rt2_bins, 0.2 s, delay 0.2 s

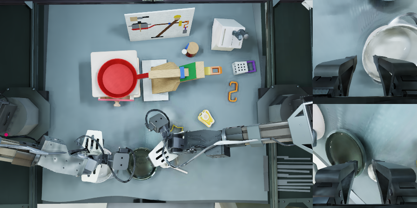R -138 -8 43, -27 41 -87, 41 -77 -49, 24. L -116 192 58, -1 0 -100, -99 11 1, 29. Camera 0 2 848, 5 -1 -100, -1 -100 1

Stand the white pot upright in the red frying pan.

0 128 128 126 128 128 128 156 128 128 126 128 128 128 138
